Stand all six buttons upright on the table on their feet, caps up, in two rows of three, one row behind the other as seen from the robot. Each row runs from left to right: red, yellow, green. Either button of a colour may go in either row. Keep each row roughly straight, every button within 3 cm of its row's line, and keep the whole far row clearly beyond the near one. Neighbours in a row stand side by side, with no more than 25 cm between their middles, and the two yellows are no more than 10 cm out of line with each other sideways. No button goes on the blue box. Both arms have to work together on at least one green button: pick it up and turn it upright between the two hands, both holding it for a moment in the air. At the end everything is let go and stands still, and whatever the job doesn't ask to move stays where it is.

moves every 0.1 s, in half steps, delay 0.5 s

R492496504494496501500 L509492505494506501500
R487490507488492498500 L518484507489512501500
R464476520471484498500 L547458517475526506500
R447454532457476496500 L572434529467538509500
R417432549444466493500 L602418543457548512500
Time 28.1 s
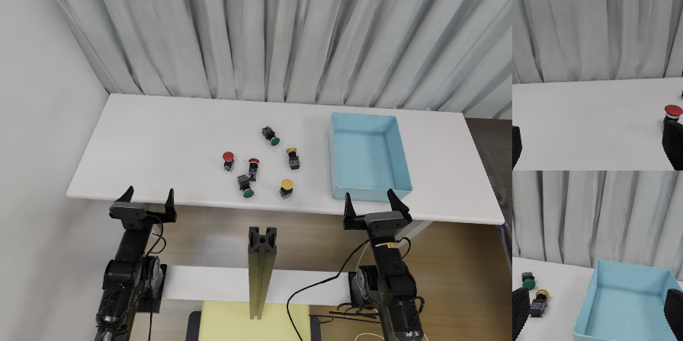C558 R572671343493501600599491507101 L431679349505514599600503494101

R394424562433462490500 L624412550452552515500
R394432559438466491500 L623420547455546515500
R405440552445476492500 L617430540460540514500
R434458537463486491500 L585454525470528509500
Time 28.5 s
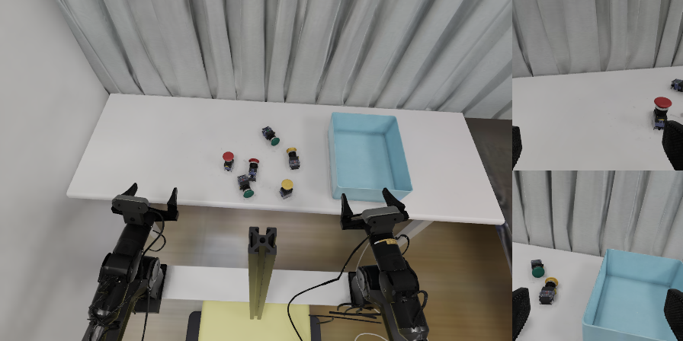C558 R567671345485516597598493517101 L437674351516526595598504483101

R454468525474490494500 L558468513479518507500
R476478514487496497500 L533482501490510503500
R489480507 L517488495496506499500
R495484503 L505490494
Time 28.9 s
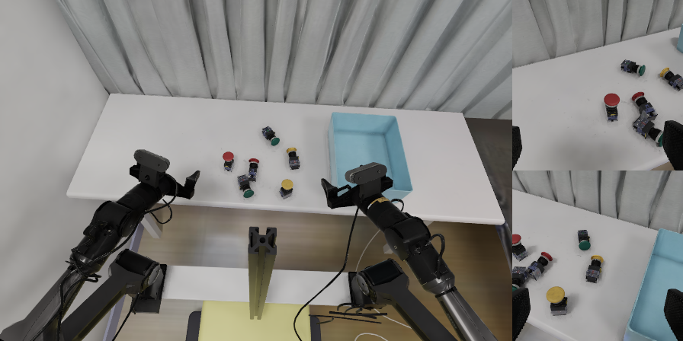C558 R549661354467552579592499539101 L458660361536553577589504455101

R499480502 L502490494
R500480503 L502490494
R502480504 L502490494
R502484504 L501490496
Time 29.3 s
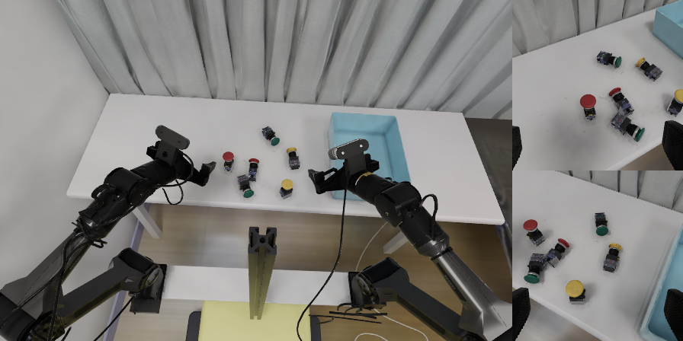C558 R545660356466561572591501542101 L463658362539559571586503450101

R500490503 L502492497
R502496501 L502496497
hold
hold
